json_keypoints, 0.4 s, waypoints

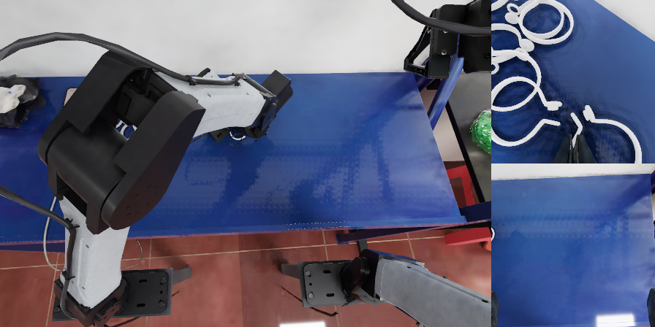R 271 -277 304, 45 0 -89, -2 -100 -1, 98. L 382 57 14, 53 54 -65, 71 -70 -1, 4. Camera 51 -1 556, 34 -5 -94, -4 -100 3
{"right": {"points": [216.8, -276.3, 410.8, 272.3, -217.4, 304.3, 269.6, -335.6, 303.1]}, "left": {"points": [318.4, -7.9, 92.3, 390.5, 48.5, 13.8, 373.5, 65.5, 14.0]}}

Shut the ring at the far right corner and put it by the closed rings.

{"right": {"points": [216.7, -276.3, 410.9, 272.2, -217.4, 304.4, 269.5, -335.5, 303.2]}, "left": {"points": [318.7, -7.9, 94.2, 396.1, 43.9, 16.3, 369.8, 70.0, 16.3]}}
